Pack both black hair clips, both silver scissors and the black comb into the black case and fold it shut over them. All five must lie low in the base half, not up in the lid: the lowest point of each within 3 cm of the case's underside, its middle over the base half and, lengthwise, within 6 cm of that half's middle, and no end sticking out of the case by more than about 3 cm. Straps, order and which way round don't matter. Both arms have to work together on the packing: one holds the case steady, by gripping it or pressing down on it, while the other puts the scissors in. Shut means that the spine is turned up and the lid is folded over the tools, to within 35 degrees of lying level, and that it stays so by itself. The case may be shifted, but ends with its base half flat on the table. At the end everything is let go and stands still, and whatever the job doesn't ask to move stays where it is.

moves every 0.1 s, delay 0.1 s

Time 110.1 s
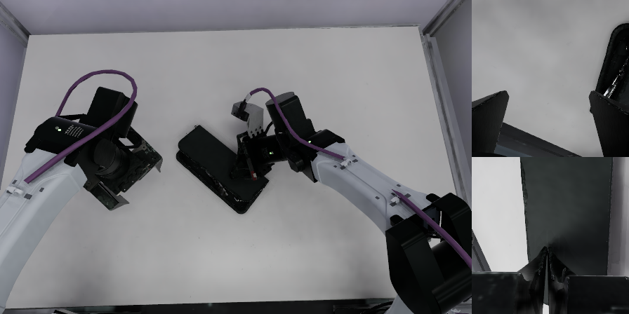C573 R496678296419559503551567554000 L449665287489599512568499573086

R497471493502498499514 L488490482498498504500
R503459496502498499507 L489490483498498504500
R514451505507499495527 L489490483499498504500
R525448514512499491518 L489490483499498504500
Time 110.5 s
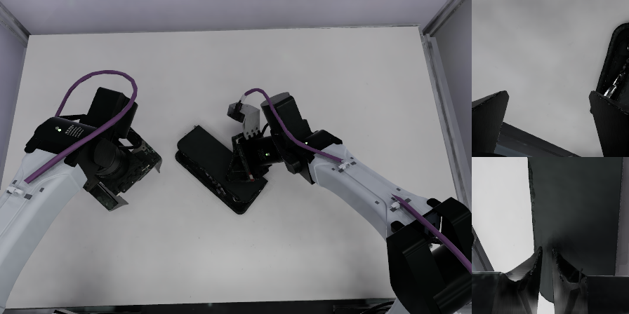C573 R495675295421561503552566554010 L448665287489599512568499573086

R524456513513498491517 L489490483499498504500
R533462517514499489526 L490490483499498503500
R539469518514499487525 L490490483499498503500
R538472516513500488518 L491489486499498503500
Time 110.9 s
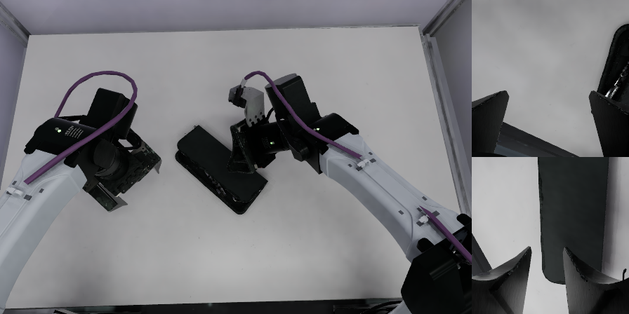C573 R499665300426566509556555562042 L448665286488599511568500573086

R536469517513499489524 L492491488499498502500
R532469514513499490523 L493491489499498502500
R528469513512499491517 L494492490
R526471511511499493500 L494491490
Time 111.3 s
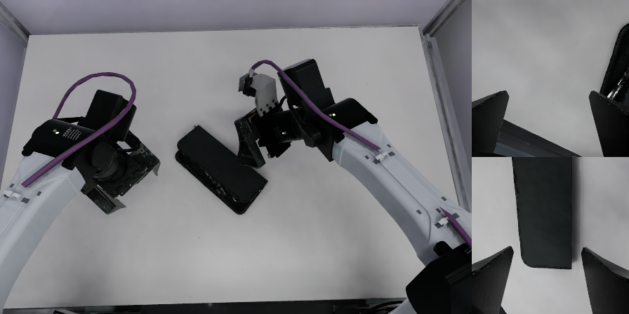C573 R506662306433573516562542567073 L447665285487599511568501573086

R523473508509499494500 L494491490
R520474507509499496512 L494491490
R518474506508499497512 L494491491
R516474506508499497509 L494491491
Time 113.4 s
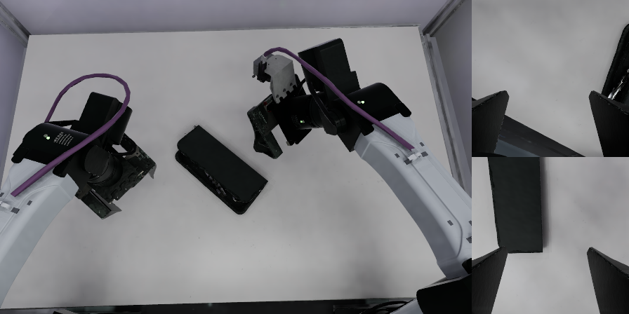C573 R516653311441576526565526572085 L446662283486598511567501574086

R500497499
R500496499 L499502500
R500496499
R500496499
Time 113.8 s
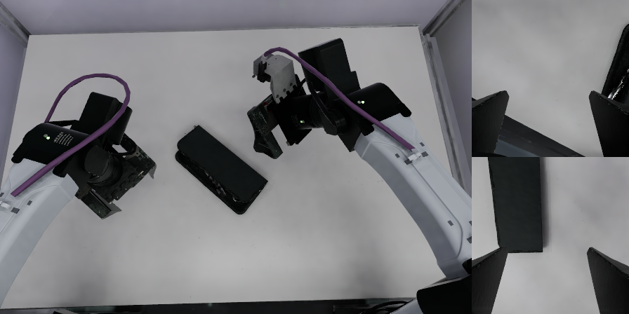C573 R516653311441576526565526572085 L446662283486598511567501574086

R500496499
R500496499
R500496499
R500496499
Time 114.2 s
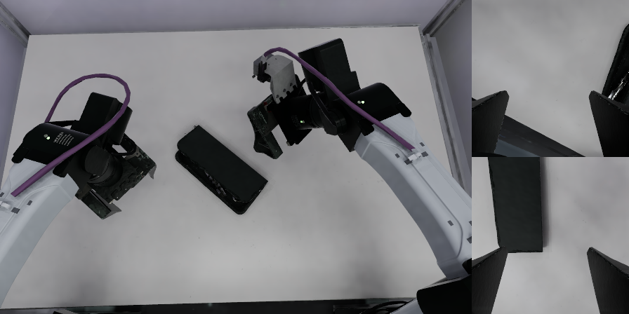C573 R516653311441576526565526572085 L446662283486598511567501574086

R500496499
R500496500
R500496500
R499496499
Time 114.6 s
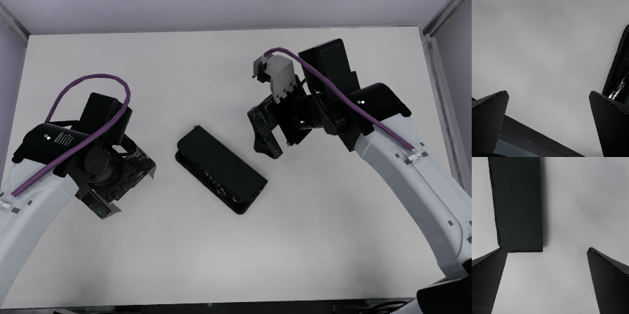C573 R516653311441576526565526572085 L446662283486598511567501574086

R499496500
R499496500
R500496500
R500496500
R499496500
R499496500
R499496500
done
